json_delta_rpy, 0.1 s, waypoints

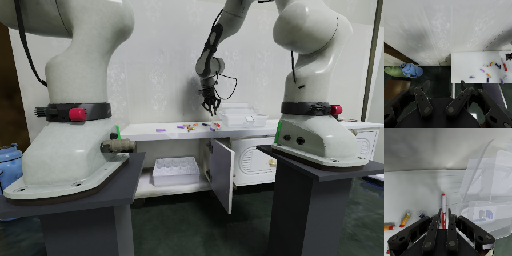R 571 -211 399, -1 -25 -97, -5 -97 25, 20. L 346 364 721, 48 1 -88, 1 -100 0, 88. Camera -405 121 498, 96 -19 -19, -19 -98 0

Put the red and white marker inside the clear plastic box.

{"right": {"position": {"x": 8.3, "y": 7.0, "z": -11.1}, "rotation": {"roll": 1.1, "pitch": 0.2, "yaw": -0.6}}}
